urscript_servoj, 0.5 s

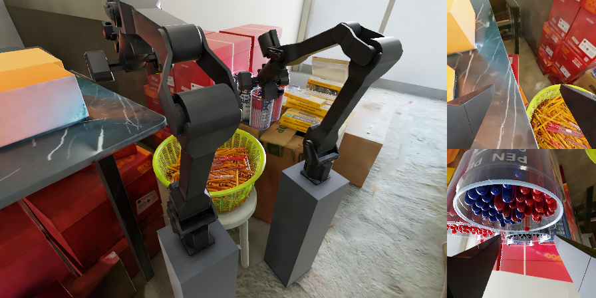R joints -5 75 48 -14 9 -173, 374 -260 165, 73 -22 -65, 29 96 0, 69. L joints -1 69 73 -44 -1 0, 350 195 294, 76 0 -65, -1 -100 -2, 86. Camera -289 312 499, 68 -43 -59, -53 -85 0
servoj([-0.0846, 1.3116, 0.8347, -0.2405, 0.1568, -3.0116]) # right
rq_move(52) # right
servoj([-0.0241, 1.2085, 1.2804, -0.7751, -0.0194, 0.0057]) # left
rq_move(1) # left

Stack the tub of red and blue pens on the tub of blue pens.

servoj([-0.2233, 1.2166, 1.1269, -0.6358, 0.1977, -2.9796]) # right
rq_move(0) # right
rq_move(0) # left
